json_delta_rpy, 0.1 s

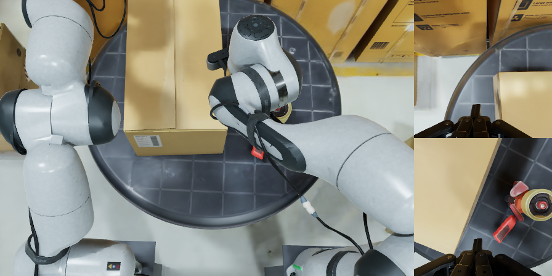R 414 -50 264, 0 1 -100, 42 -91 -1, 0. L 792 333 263, 21 0 -98, 0 -100 0, 0. Camera -15 32 1179, 35 0 -94, 3 -100 1

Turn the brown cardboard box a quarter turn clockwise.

{"right": {"position": {"x": 0.2, "y": 0.7, "z": -10.0}}, "left": {"position": {"x": 0.0, "y": -1.8, "z": -9.8}}}
